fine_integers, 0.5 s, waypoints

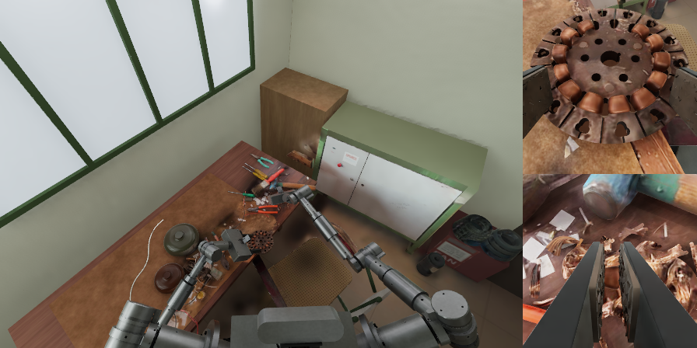R 733 -33 46, 62 16 -77, 26 -97 0, 8. L 455 106 39, 34 -67 -66, -89 -45 0, 78. Camera -97 64 1222, 65 -1 -76, -3 -100 -2
73312,-3318,4575,-28491,-3745,-10350,834,45544,10570,3859,21512,-13311,9682,7800

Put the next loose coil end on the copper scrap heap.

73328,-3308,3699,-28518,-3770,-10356,0,45661,10489,4096,21595,-13357,9547,7800
